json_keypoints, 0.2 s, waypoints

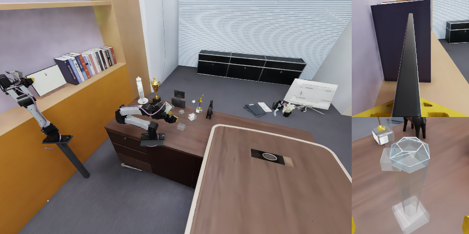R 67 -578 182, 48 -77 -43, -85 -53 0, 83. L 363 643 382, 94 -35 1, -35 -94 -5, 10. Camera -829 -583 908, 77 -1 -64, -2 -100 -1
{"right": {"points": [9.5, -485.3, 233.6, 110.6, -550.2, 182.1, 22.7, -604.9, 182.6]}, "left": {"points": [250.6, 684.5, 381.2, 358.0, 629.0, 381.7, 368.3, 656.7, 383.2]}}

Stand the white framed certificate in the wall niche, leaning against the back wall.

{"right": {"points": [9.5, -485.2, 233.7, 110.5, -550.2, 182.1, 22.9, -604.8, 182.7]}, "left": {"points": [257.4, 704.9, 366.6, 366.5, 654.0, 366.1, 373.5, 672.8, 366.1]}}
